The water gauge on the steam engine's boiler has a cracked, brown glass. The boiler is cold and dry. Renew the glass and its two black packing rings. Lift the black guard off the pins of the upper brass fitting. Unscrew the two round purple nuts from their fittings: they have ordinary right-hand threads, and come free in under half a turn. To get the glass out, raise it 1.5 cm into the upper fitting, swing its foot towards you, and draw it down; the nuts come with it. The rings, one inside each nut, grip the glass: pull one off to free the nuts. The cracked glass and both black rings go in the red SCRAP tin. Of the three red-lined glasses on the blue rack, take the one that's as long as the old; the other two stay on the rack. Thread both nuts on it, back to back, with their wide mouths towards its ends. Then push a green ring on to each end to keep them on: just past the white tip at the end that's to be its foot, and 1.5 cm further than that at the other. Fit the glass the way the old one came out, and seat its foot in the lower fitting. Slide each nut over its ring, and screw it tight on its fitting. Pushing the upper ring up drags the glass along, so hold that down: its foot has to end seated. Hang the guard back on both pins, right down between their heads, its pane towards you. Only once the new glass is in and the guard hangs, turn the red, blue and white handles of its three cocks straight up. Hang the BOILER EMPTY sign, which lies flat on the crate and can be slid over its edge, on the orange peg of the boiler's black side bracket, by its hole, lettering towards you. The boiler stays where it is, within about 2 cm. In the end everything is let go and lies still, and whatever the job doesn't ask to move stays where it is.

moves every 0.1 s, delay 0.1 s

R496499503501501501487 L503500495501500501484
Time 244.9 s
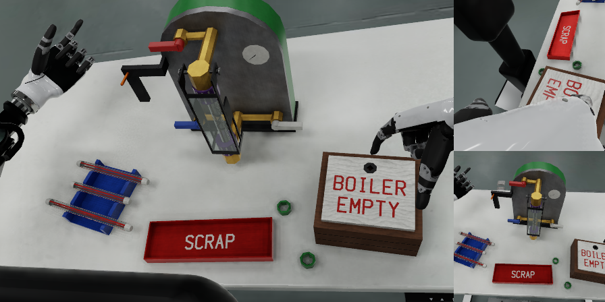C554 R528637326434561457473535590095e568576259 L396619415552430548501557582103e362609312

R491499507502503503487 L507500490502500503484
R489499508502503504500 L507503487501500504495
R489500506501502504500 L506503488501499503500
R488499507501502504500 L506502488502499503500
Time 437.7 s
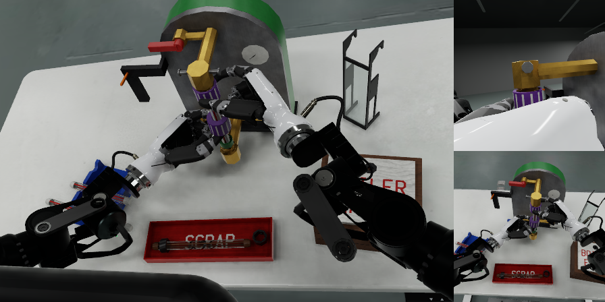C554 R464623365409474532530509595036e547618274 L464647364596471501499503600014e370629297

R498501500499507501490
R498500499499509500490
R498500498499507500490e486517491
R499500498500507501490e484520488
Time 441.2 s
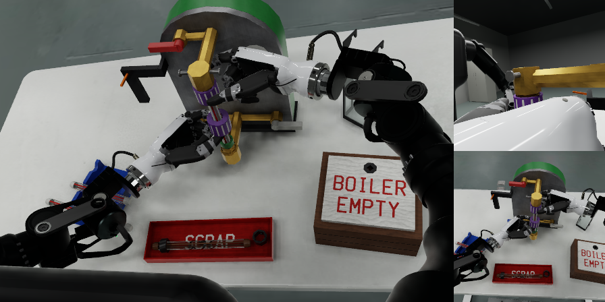C554 R464621364409473469466509593052e538610292 L464647363596472501500502600014e370629297

R500502500
hold
R501502500499504500500
R503503500499509500500
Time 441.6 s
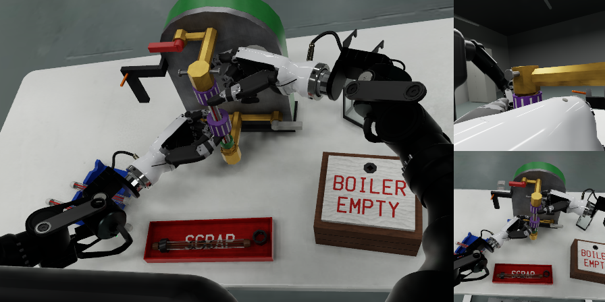C554 R464621365408473471468509594052e539611290 L464647363596472501500502600014e370629297

R505504499499511500500
R505505498498508500500
R504504498499511501500
R503502499500516500500
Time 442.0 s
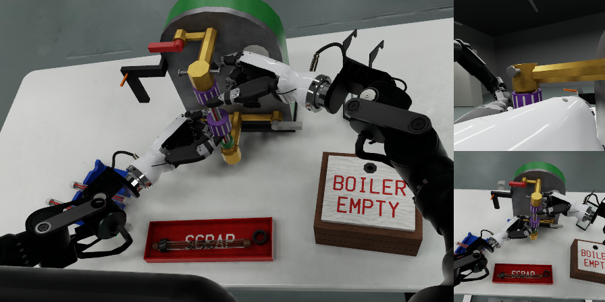C554 R465622365405473486483509598052e543615283 L464647363596472501500502600014e370629297

R502503496499517500500
R502503496499517501500
R502503496499518501500
R501503496499518500500
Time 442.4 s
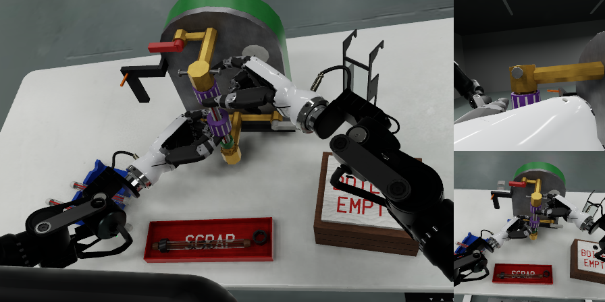C554 R466622365404473512509510599052e544620274 L464647363596472501500502600014e370629297

R499502496499517501500
R498501496499517501500
R498501497499517501500
R497500497500517502500
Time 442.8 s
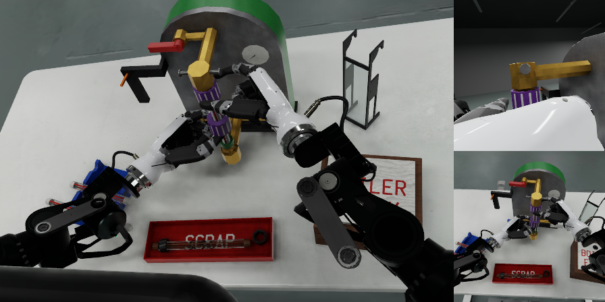C554 R466622365411474536535510593052e541626268 L464647363596472501500502600014e370629297

R496500498500517502500
R494499499499517502500
R495498499499509502500e478514496
R495497499e487509494
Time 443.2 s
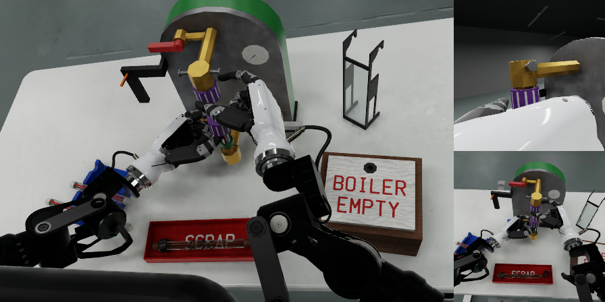C554 R465622365421473554554510584052e535631267 L464647363596472501500502600014e370629297

R499502499
hold
R500501500500500500467
R500501500500500500467
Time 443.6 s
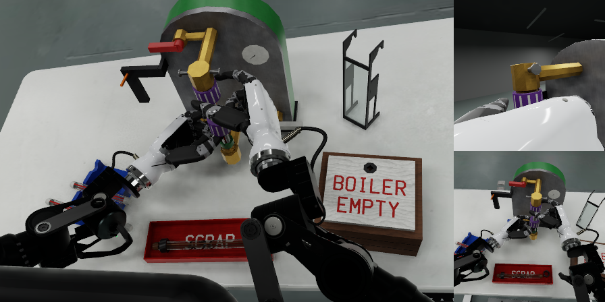C554 R465622364421472554554511584040e532632266 L464647363596472501500502600014e370629297

R500501500500500500487
R500500500500500500490
R500500500500500500490
R500500500500500500490
R500500500500493500490
R500500500500485500490
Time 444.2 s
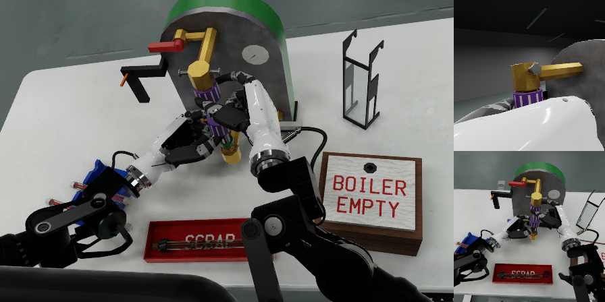C554 R465622364419471551550512586037e534631266 L464647363596472501500502600014e370629297

R501501500501482498490
R501501500501481498490
R501500500500481498490
R501500501500482498490
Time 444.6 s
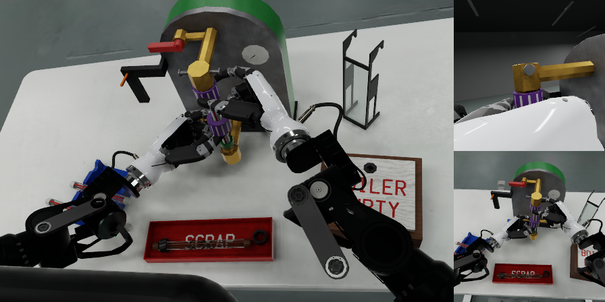C554 R464622364408471528525511596037e541626268 L464647363596471501500502600014e370629297

R501500501501482499490
R501501501501482499490
R500500501500482499490
R500500501500482499490
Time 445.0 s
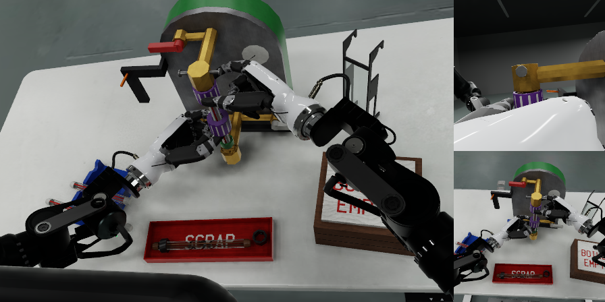C554 R464622364404471502499511599037e543620276 L464647363596472501500503600014e370629297

R500500501500481498490
R500500502500481499490
R500500502501482499490
R499500502501482499490
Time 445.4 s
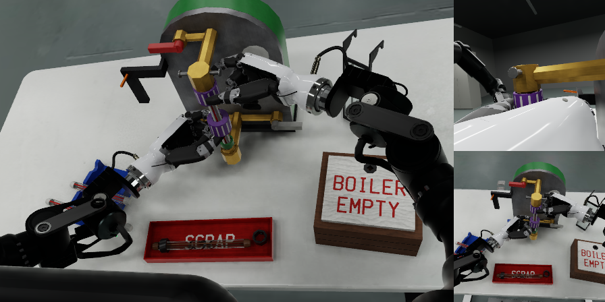C554 R465622364407471476472510595037e541614286 L464648363596472501500502600014e370629297

R499500502500489499490
R499500503499497498490
hold
hold
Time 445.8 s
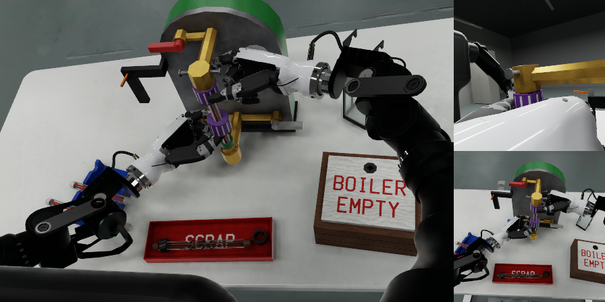C554 R464622364410472467463510592037e537610293 L464647363596471501500503600014e370629297

hold
hold
R500501500500500499526
R500501500500500499526
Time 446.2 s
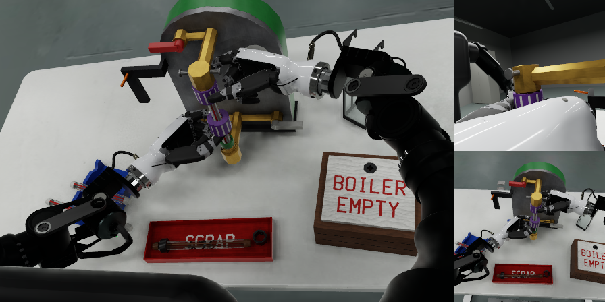C554 R464622364410472467463511592040e537610293 L464647363596471501500503600014e370629297

R500501500501500500514
R500499500501500500505
hold
hold
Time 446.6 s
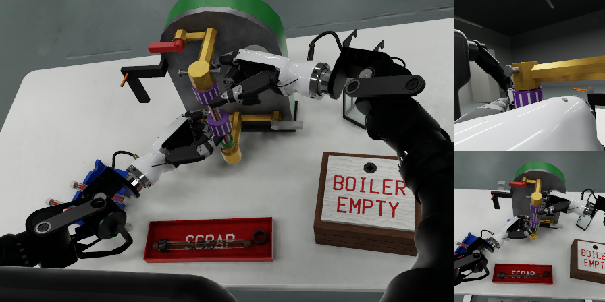C554 R464622364410473467463511592052e537610293 L464647363596471501500503600014e370629297

hold
R502499501500507500500
R504500501500514500500
R505506496499511500500
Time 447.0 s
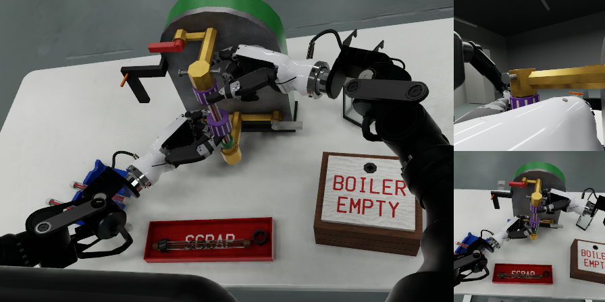C554 R464620365407473476473509596052e539612289 L464647363596471501500503600014e370629297

R503507495499512500500
R501503498499516500500
R501504495499517500500
R501504495499518500500
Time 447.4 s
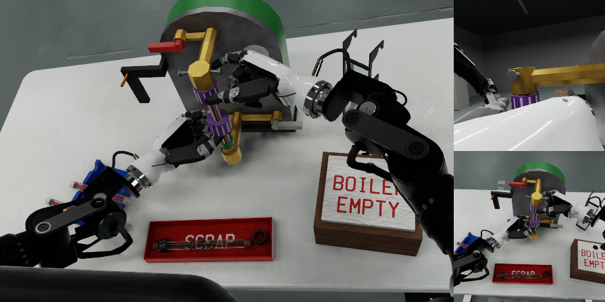C554 R465621365404473497494510599052e543618279 L464647363596471501500503600014e370629297

R500504495499518500500
R500503495499518501500
R499502496499518501500
R497502496499517501500
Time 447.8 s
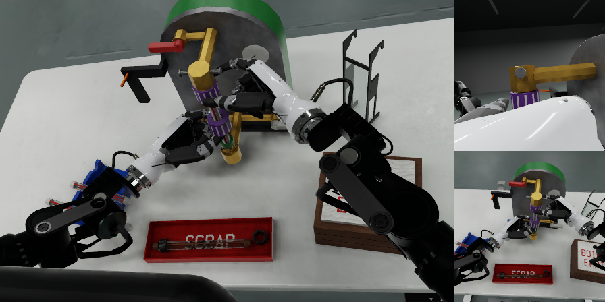C554 R467622365407473524522510597052e543624270 L464647363596472501500503600014e370629297

R496501495499517502500
R496501496500517502500
R495500497500517502500
R494499499499517502500
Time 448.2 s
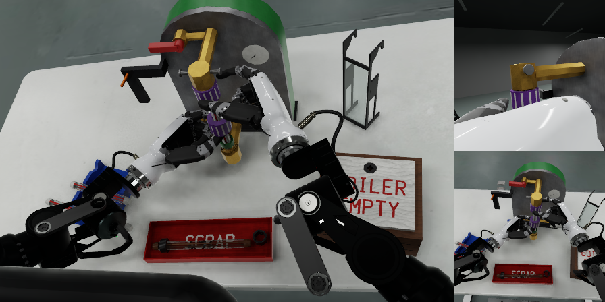C554 R466623365416473548547509588052e537629266 L464647363596472501500503600014e370629297

R494497498499509502500
R495497498e489507496
Re493505496
R498502499
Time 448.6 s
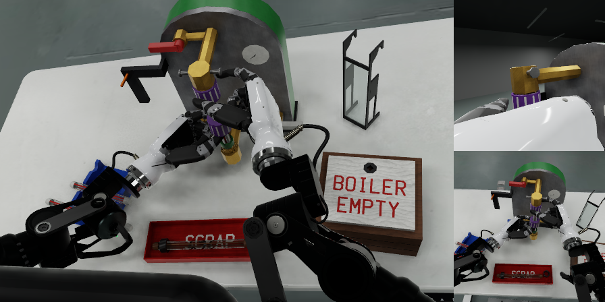C554 R465622364421472554554510584052e532632266 L464647363596472501500503600014e370629297

R498501499500500500467
R499501499500500500467
R500501500500500500487
R500501500500500500491
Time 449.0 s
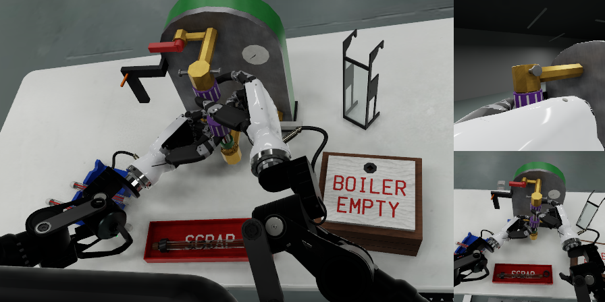C554 R465622364421472554554510584037e532633265 L464647363596472501500503600014e370629297

R500501500500501500491
R500501500500501500491
R500500500500492500490
R500500500500484500490
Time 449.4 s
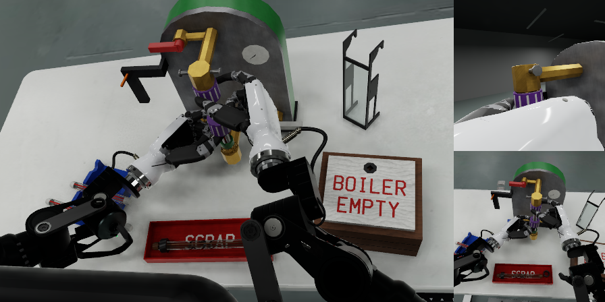C554 R465622364419471551550512586037e533632265 L464647363596472501500502600014e370629297

R501501500500482498490
R501501500501482498490
R500500500501481498490
R500501501500482498490
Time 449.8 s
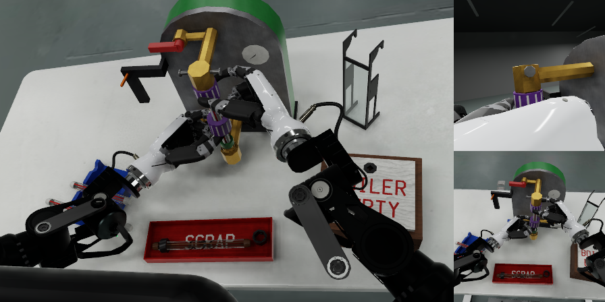C554 R465622364408471527525511596037e540627268 L464647363596472501500503600014e370629297

R500501501501482498490
R500501501501481499490
R500501501500481499490
R500500501500482498490
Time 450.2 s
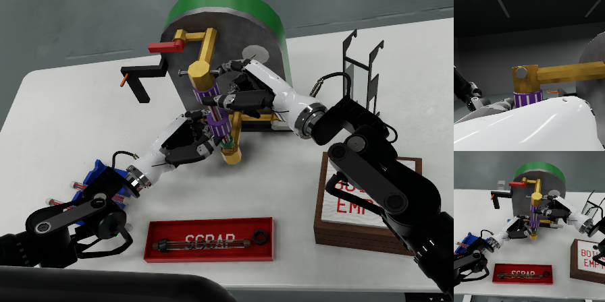C554 R465621364404471501498511599037e543620276 L464647363596472501500503600014e370629297

R500500501500482498490
R499500501500482499490
R499500501501482499490
R498500501501481499490
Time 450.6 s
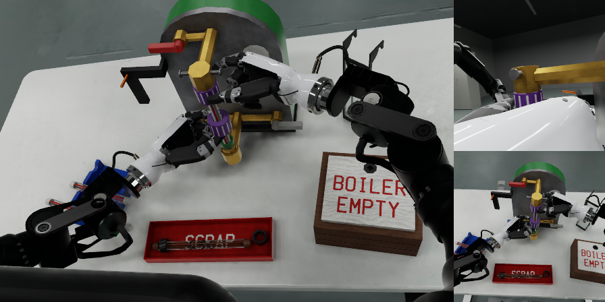C554 R465621364407471476473510596037e541614286 L464647363596472501500502600014e370629297

R498500501500489499490
R497500502500497498490
R497501500
R497501499
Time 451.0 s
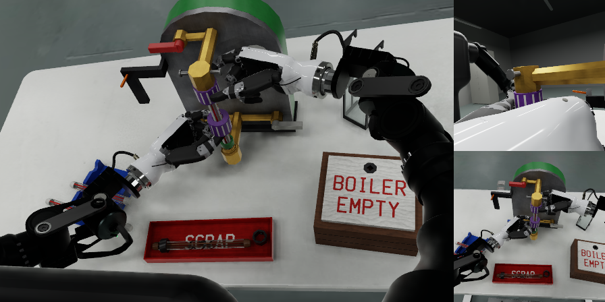C554 R466621364410472468464510593037e537610292 L464647363596471501500503600014e370629297

R497501499
R497501499
R497501499
R497501499
R497501499500499500527
R497501499500499500527
R497501500500499499514
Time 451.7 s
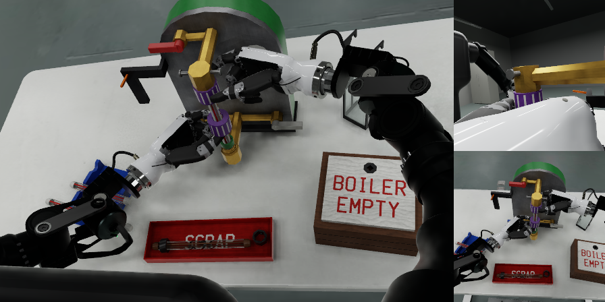C554 R465622364410472467463510592051e537610293 L464647363596471501500503600014e370629297

hold
hold
hold
hold
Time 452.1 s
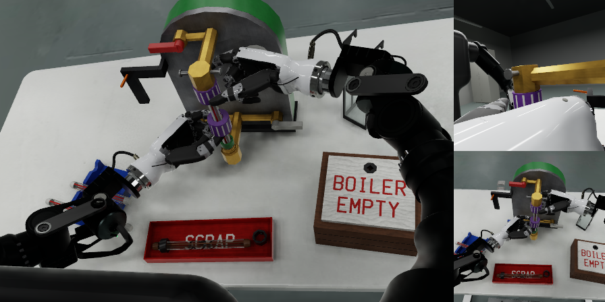C554 R465622364410473467463511592053e537610292 L464647363596472501500503600014e370629297

R505502500500502497500
R510505500500504495500
R516506500500505494500
R514506500500503495500
R512507501500505492500
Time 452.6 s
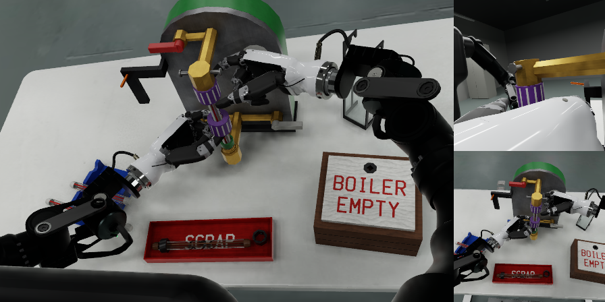C554 R468624364407479471468513594053e541609289 L464647363596472501500503600014e370629297

R511510500499508488500
R511509499500507489500e519493488
R509511499500506489500e516492490
R509511500500508487500
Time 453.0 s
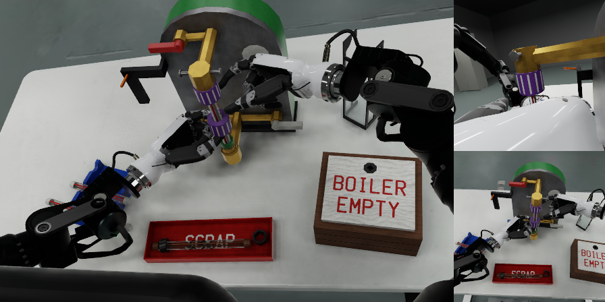C554 R471628364402495480480519596053e547608286 L464647363596472501500503600014e370629297

R506509499500507490500
R504511498500506490500
R502513499499507488500
R501511499499506489500
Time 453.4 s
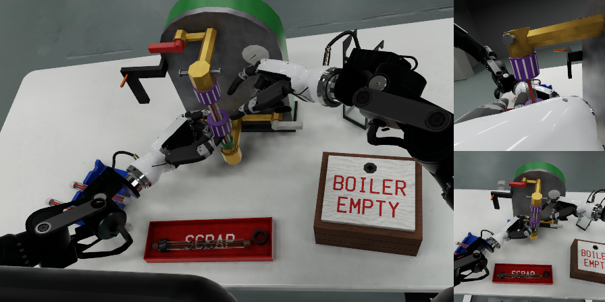C554 R473633364401512491493522597053e550607283 L464647363596472501500503600014e370629297

R499510499500506490500
R498509499500506490500
R496508498500505491500
R497506499500504493500
